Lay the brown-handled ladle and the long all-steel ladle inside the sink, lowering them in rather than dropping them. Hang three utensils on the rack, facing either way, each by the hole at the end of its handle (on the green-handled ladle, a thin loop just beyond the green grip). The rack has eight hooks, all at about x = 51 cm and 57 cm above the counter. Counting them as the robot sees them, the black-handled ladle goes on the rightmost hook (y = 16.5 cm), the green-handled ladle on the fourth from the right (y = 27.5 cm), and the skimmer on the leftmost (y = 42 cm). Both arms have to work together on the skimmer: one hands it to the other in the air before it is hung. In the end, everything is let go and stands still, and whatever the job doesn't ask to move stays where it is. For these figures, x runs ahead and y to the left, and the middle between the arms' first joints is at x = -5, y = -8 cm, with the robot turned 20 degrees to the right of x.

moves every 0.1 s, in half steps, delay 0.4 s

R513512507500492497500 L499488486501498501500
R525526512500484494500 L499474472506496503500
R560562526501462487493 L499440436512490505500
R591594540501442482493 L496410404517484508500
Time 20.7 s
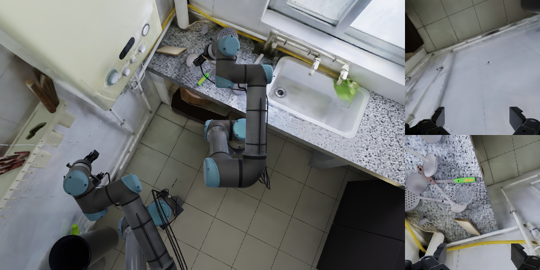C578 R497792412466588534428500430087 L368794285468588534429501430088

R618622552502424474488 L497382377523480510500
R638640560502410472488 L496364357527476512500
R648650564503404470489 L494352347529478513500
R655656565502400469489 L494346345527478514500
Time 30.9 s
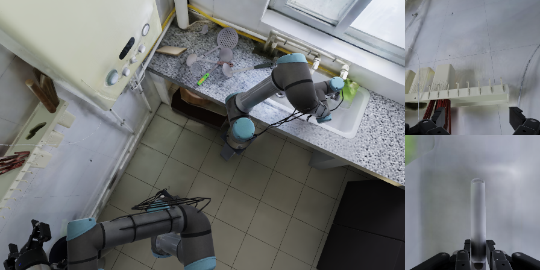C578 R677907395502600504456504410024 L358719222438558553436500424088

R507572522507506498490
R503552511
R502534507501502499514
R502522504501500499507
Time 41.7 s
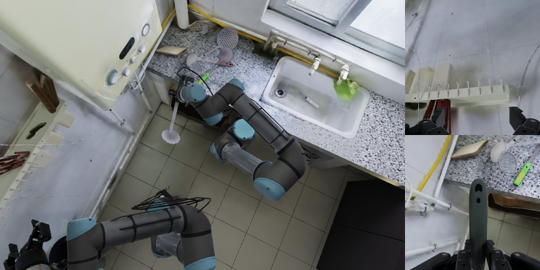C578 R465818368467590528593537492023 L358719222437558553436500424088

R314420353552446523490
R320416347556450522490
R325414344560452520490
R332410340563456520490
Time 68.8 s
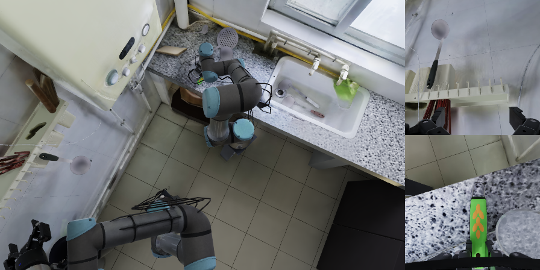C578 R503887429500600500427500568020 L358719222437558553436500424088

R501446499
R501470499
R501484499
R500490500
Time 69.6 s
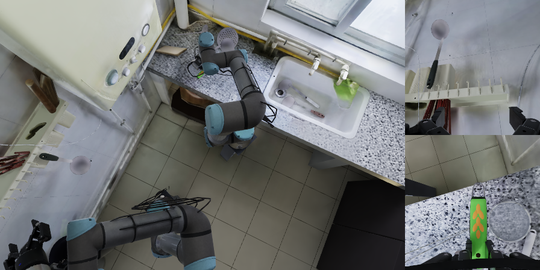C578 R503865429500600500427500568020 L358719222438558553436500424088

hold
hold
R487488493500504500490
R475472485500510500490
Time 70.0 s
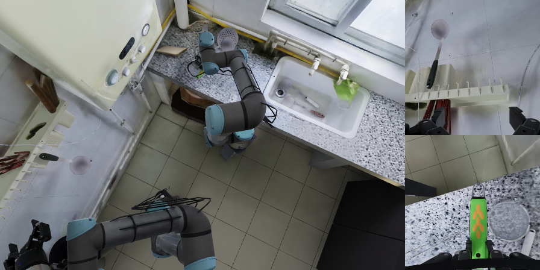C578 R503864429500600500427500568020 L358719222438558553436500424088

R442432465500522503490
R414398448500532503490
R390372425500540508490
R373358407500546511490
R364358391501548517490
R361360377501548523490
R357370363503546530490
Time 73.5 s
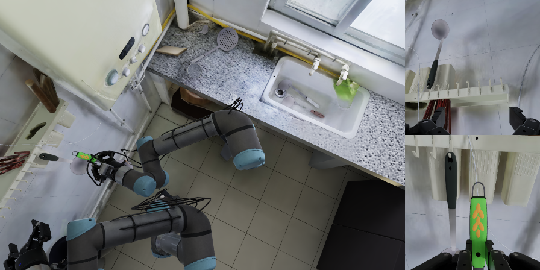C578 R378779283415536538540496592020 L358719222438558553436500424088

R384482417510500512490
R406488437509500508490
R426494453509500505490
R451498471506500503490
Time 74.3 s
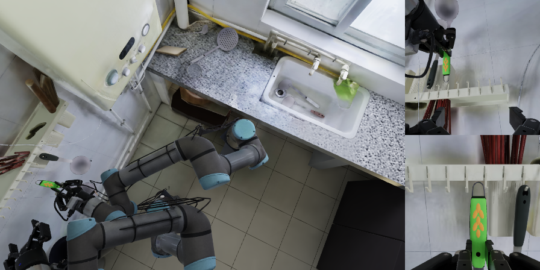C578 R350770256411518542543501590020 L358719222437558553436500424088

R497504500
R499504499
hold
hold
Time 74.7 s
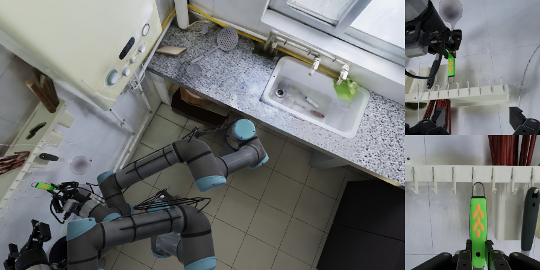C578 R347770255411517542543500590020 L358719222437558553436500424088

hold
hold
hold
hold
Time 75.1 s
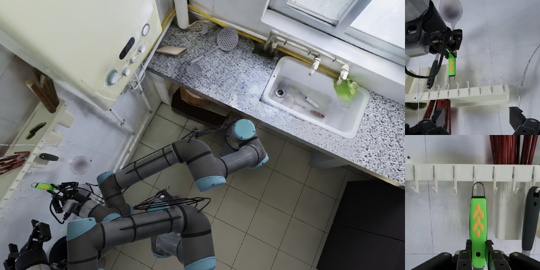C578 R347770255411518542543500590020 L358719222437558553436500424088

R496500502
R490500505
R476500508
R462500511
R457500514501500501490
R458502516502500504490
R461504516505500507490
R467506515505500510490
R469506515506500514490
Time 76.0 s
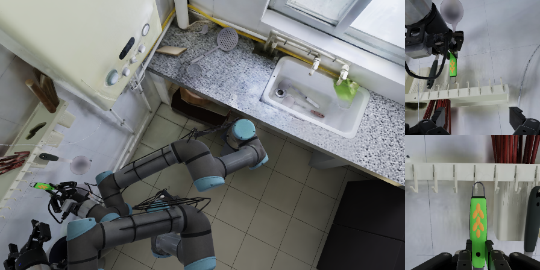C578 R345770255411518542543500590020 L358719222437558553436500424088

R472508515508500515490
R474510514508500518490
R475512512509500519490
R478514512508500518490
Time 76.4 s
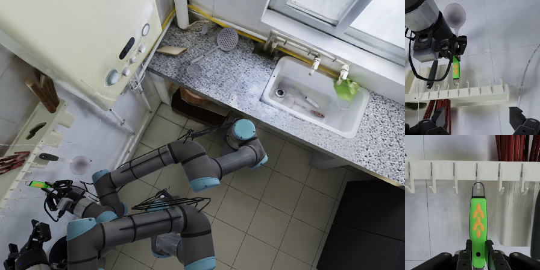C578 R340771257411515543543500590020 L358719222437558553436500424088

R479514511508500518490
R483510509506500514490
R486508509505500513490
R492504506503500508490
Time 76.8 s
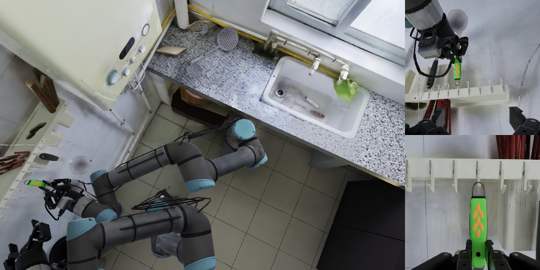C578 R337772258410507543543500590020 L358719222437558553436500424088

R493502505
R497502503
hold
hold
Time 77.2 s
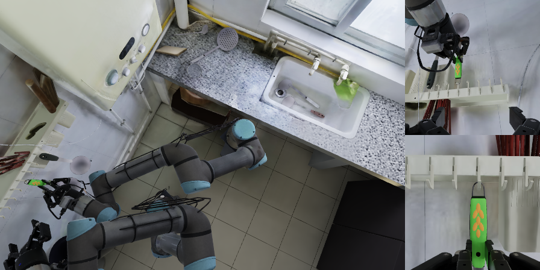C578 R335774259410500543543500590020 L358719222437558553436500424088

hold
hold
R499502501500500500514
R499502501500500500512
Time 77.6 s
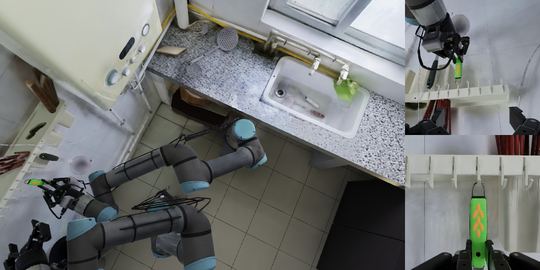C578 R334774259410499543543500590020 L358719222437558553436500424088

R499504501500500500522
R500504500500500500522
R517506497500500500515
R532506494500500500509
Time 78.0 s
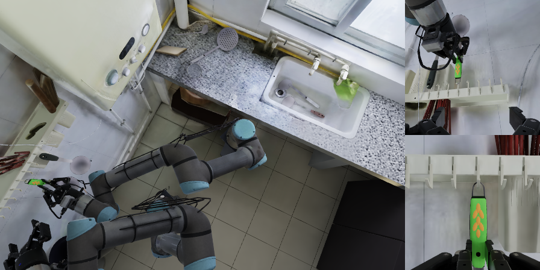C578 R334774260410498543543500590020 L358719222437558553436500424088

R576508486
R615500479
R648504484497500500500
R667510491494502497500
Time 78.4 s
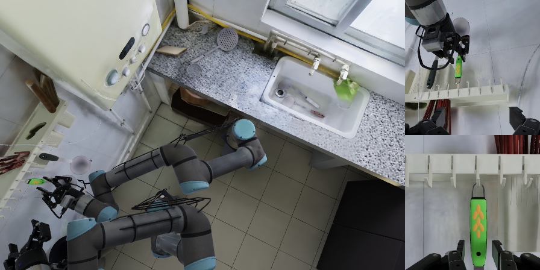C578 R334775260410498543543500590041 L358719222437558553436500424088

R672520526486504492500
R672528558475506488500
R665540604464510483500
R658550641455512478500
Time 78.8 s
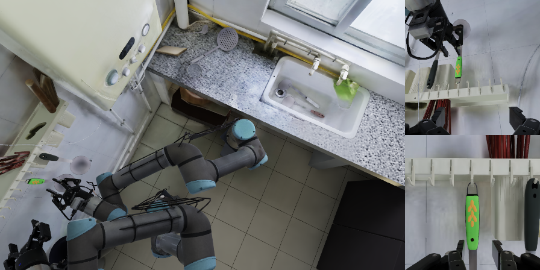C578 R345776258410499543543500590041 L358719222437558553436500424088

R652558665448514474500
R650564682445516471500
R649566689441518470500
R649570692441518470500
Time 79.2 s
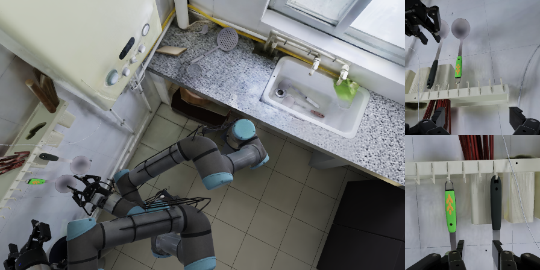C578 R365779263411507545545506589041 L358719222437558553436500424088

R649570692441518470500
R650572691441518470500
R649572689441520470500
R647574688441522470500
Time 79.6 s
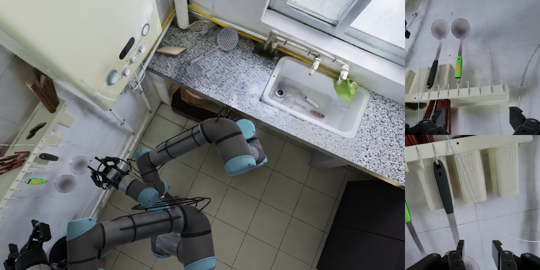C578 R382786284415527546552520583041 L358719222437558553436500424088

R646574687441526470500
R645576688441528470500
R643578687444534470500
R642578688444538470500
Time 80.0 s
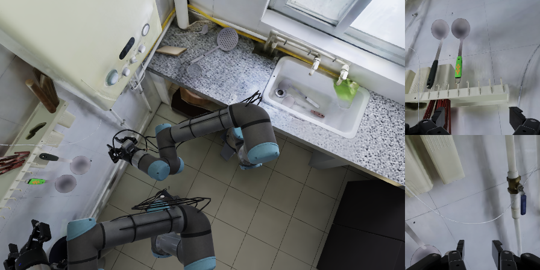C578 R397793305422545543559530575041 L358719222437558553436500424088

R640580687446544470500
R638582687446548470500
R636584686449554469500
R633586686451556468500
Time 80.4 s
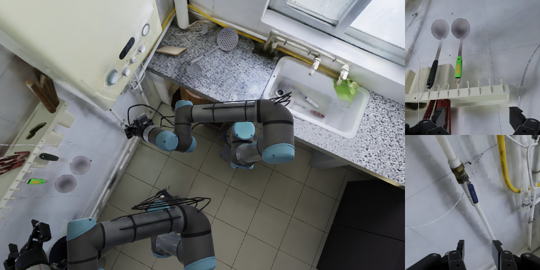C578 R416803331436567537573539557041 L358719222437558553436500424088

R632586687452560466500
R632586687452562466500
R631584689455562466500
R631584689455564466500
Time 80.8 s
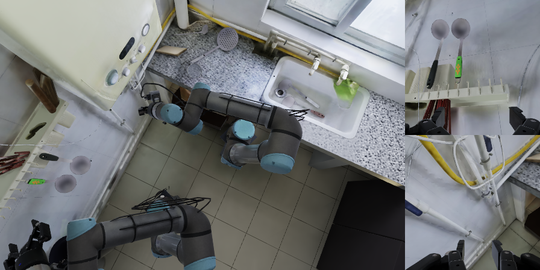C578 R432813355452582532587538533041 L358719222437558553436500424088

R629588687456564468500
R628590686458564469500
R625594686461564472500
R623598685465562476500
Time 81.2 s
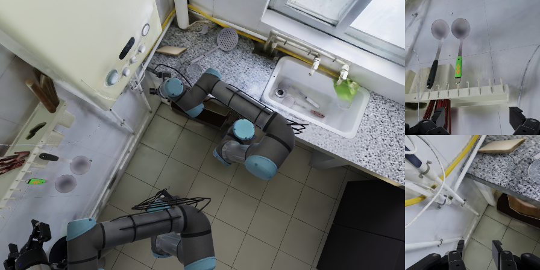C578 R445822375469592525595530507041 L358719222437558553436500424088

R619604684469562480500
R618608682474562484500
R613614681480562489500
R610620681486562492500
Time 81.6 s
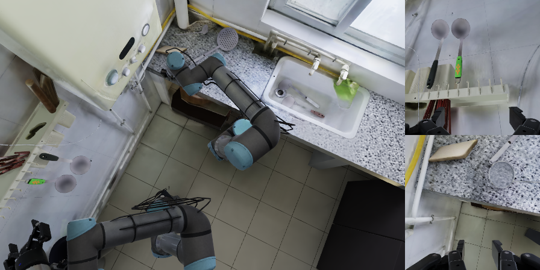C578 R462835401489599512595514473041 L358719222437558553436500424088

R608624681493562496500
R606628680496562499500
R602632673499558499500
R599634667499554499500
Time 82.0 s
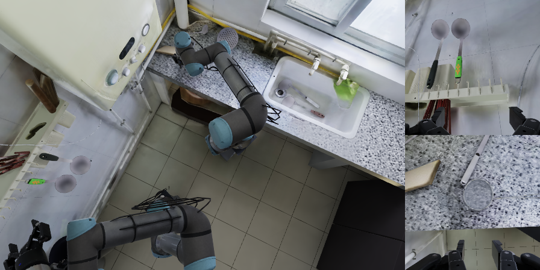C578 R475848423498600502586503449041 L358719222437558553436500424088

R585630647500542500500
R574626626500532500500
R555604594500520500500
R539582566500512500500
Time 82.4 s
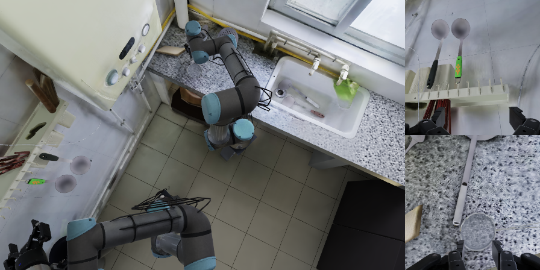C578 R488863444500600500570500429041 L358719222437558553436500424088

R524554542
R514532524
R508516512
R503506506
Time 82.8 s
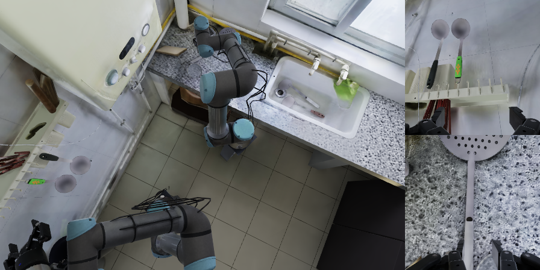C578 R497878460500600500559500419041 L358719222437558553436500424088

hold
hold
hold
hold
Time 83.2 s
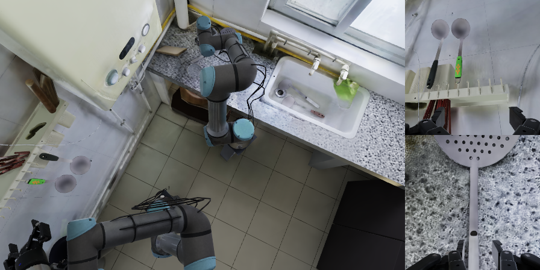C578 R499883464500600500557500418041 L358719222437558553436500424088

R497506500
R496512502
R494530503
R492546503
R493554502
R494560500
R496550499
R499540499
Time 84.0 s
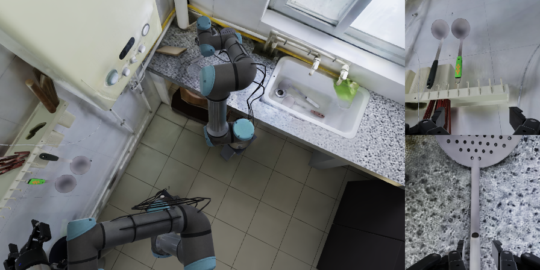C578 R499885465500600500557500418041 L358719222437558553436500424088

R500528497500502500460
R500518497500502500460
R500510497500502500460
R498506496
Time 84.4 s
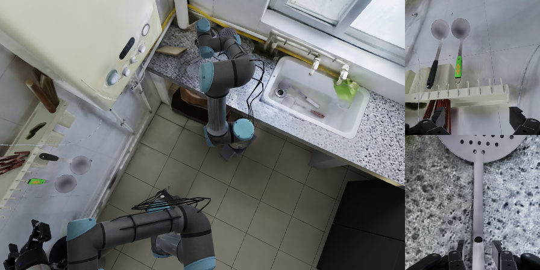C578 R498891465500600500557500418041 L358719222437558553436500424088

R500504497499500499474
R501504496499500499478
R500494497499500499478
R497486497499500499478
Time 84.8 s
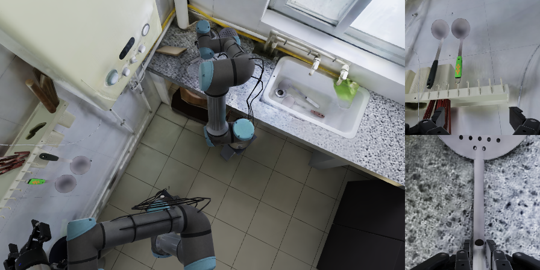C578 R498893465500600500557500418024 L358719222437558553436500424088

R493462502
R487440505
R482402505
R476378500
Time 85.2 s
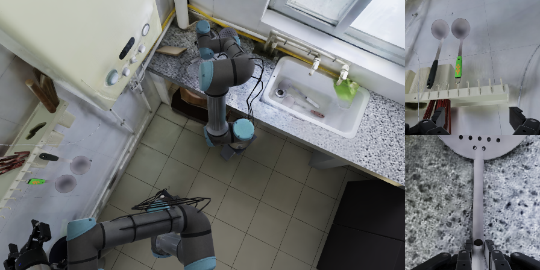C578 R498893465500600500557500418022 L358719222437558553436500424088

R474366493
R474362487
R478382485
R482404487
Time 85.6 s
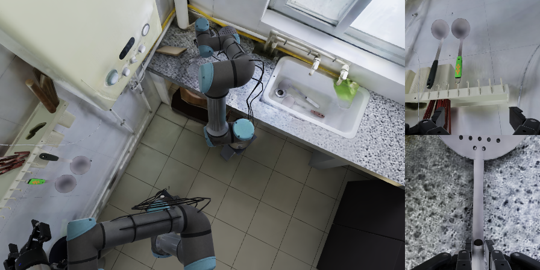C578 R497889465500600499556499417022 L358719222437558553436500424088

R488434492
R494458495
R497474497
R499484499
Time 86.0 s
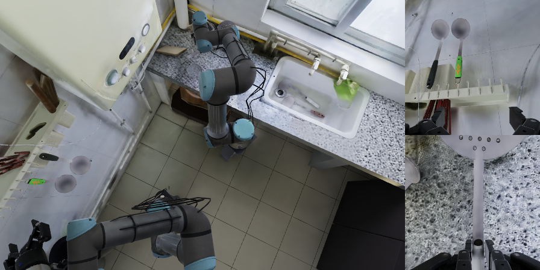C578 R494873464501600499556499417022 L358719222437558553436500424088

R499490501
R499492501
R499494501
R500494500
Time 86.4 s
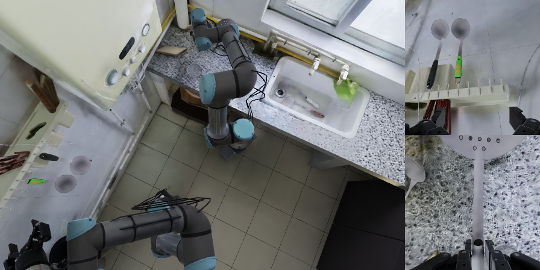C578 R493867463501600499556499417022 L358719222437558553436500424088

hold
hold
hold
hold
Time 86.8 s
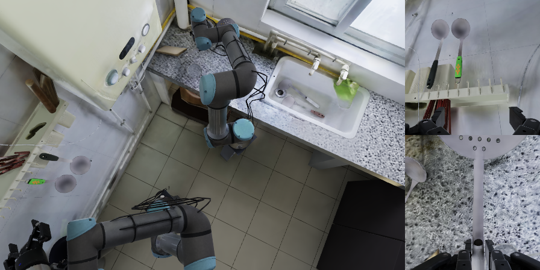C578 R493866463501600500557499418022 L358719222437558553436500424088

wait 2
R495496490497496503490 L505514515505498494500
R488490481495494506490 L511528529511496485500
R474470454488486510490 L527562571524490468500
R460454431484478515490 L541592606535486451500
R450438410478472518490 L555620638546480436500
R441426396475468521490 L564638657552478426500
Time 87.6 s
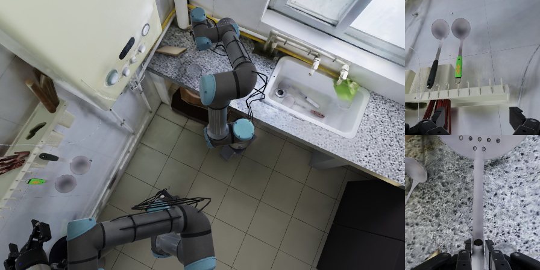C578 R493866463500600500557500418022 L359719222438558553436501423088

R436420386473466524490 L570648668556476419500
R435416382471464525490 L573654674558474417500
R434416379471464525490 L576654677557474414500
R433416378471464525490 L578652678556476413500
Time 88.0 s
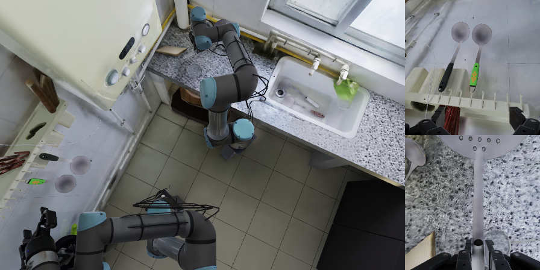C578 R489861456495600493563498423022 L363729234446561558442522422088

R433416378471466525490 L582646679553478410500
R433416378468468525490 L586640681552480409500
R433416378467472527490 L592630680546482406500
R433416378466474525490 L598624680543484403500
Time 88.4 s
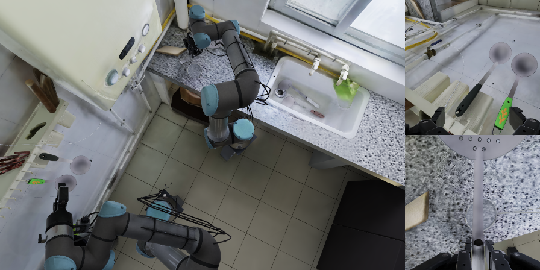C578 R482853444488598482573496432022 L370745252458562566460553425088

R431416377464476527490 L606612680537486401492
R431416377461480527490 L612604680533490397492
R431416377460482528490 L619594681528494393486
R431416377459486527490 L625586681524498391486
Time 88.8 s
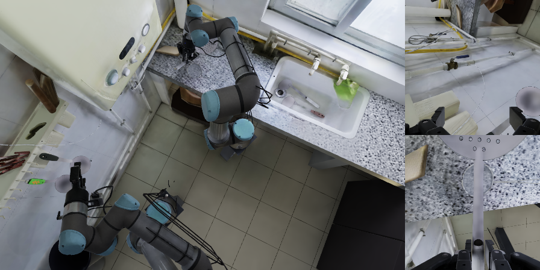C578 R473842427481592466583496444022 L380764276476558578496580440088

R431418377456488527490 L630578680521502389486
R430418375456492527490 L633572680520506387489
R430418375453494527490 L637568679518510386487
R430420375450496527490 L637564679518510386489
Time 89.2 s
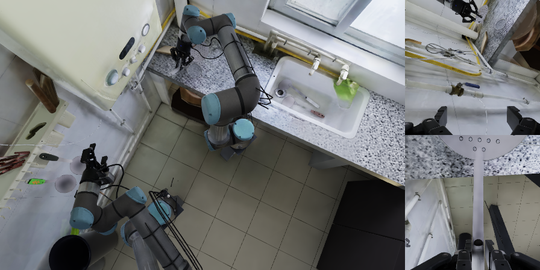C578 R465832413475583450588498453022 L393776298496551586533582453081

R430422375449498526490 L639564677518512386486
R431422377447500525490 L640562676518512386488
R433426384449500523490 L632560666517512390486
R438430391453500522490 L626558658517512396488
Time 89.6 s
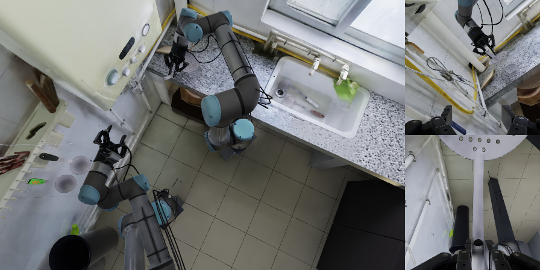C578 R457822397469569435590500457022 L408785321518539590567562459069

R448444411461500519490 L605548627514510415492
R459456432469500513490 L583540599510508433494
R473472456481500509490 L556526563507506457500
R482484475487500505490 L534516537505504474500
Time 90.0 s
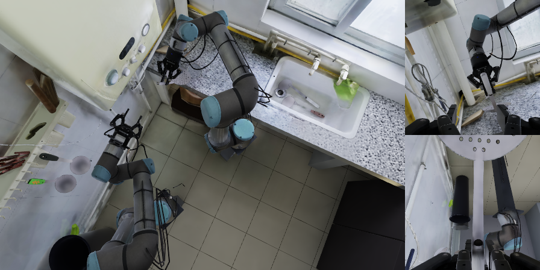C578 R449813382463550422590500457022 L424792343536519591587529460057

R490492488493500502490 L518508519502502486500
R494496495 L507504510501502493500
L503500506
hold
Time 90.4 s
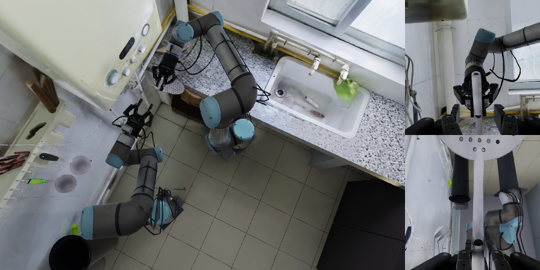C578 R444807374460537416590500457022 L434797355542503591590505458051

hold
hold
hold
hold
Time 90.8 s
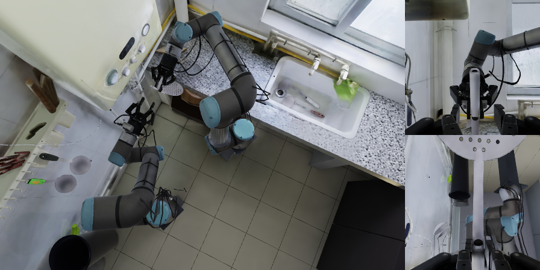C578 R443806372460534415591500457022 L436798357543500590590500457051

hold
L505500510
L509500522
L523500551
L536502576
L542502588500500500494
L542502590500500500494
L535502574500500500494
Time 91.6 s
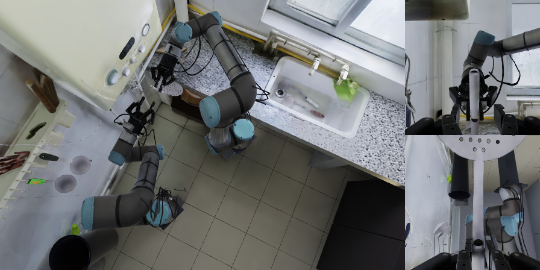C578 R443806372460534415591499457022 L436797359543500590590500457051

L528502558
L520502537500500500460
L512502522500500500460
L506502511500500500460
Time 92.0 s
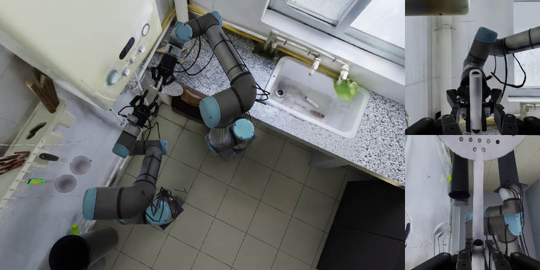C578 R443806372460534415591499457022 L441797368543500590590500457049

L503502506500500500460
L501500501500500500466
L501500501500500500478
L500500500500500500478
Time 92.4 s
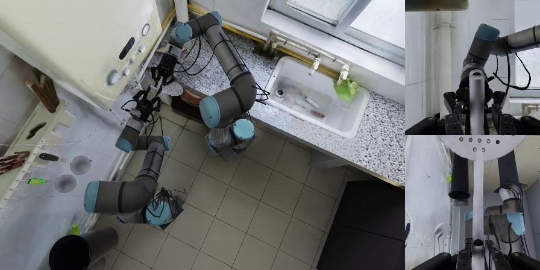C578 R443806372460534415591499458022 L443798373543500590590500457039

L501500499500500500478
R500500500500500500518
R501500501500500500518
R503498503500500500533
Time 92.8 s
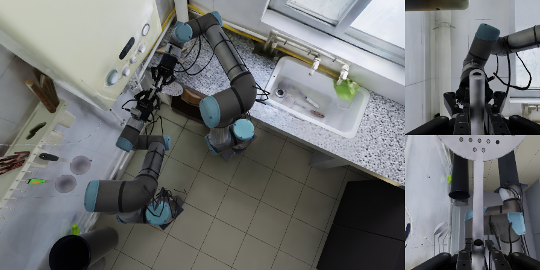C578 R443806372460534415590499457021 L443798374543500590590500457022

R502498504500500500533
R509492519500500500526
R515486533500500500514
R532472568 L489500482496496502490
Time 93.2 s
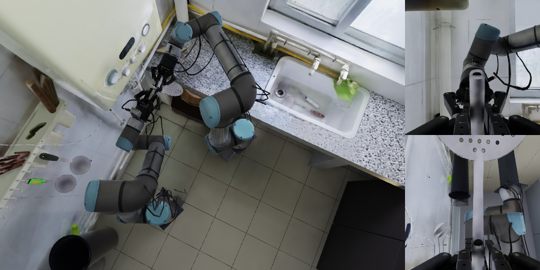C578 R443806372460534415590499457025 L443798374543500590590500457022

R546462600 L479500464493494502490
R557452621 L452500420485486505490
R562448633 L427502381478478507490
R554456615 L406504345471472508490
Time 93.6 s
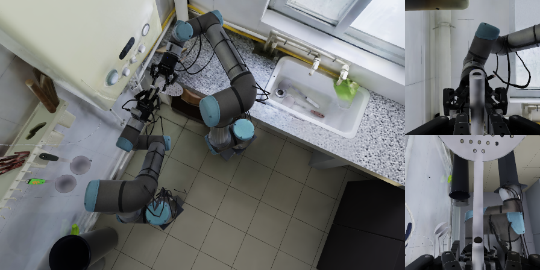C578 R444805374460534415590500457054 L444798374543500590590500457022

R546464594 L393506322466468510490
R531476564 L385504309464466510490
R519486539 L380504302464464510490
R511494521 L378498302463460507490
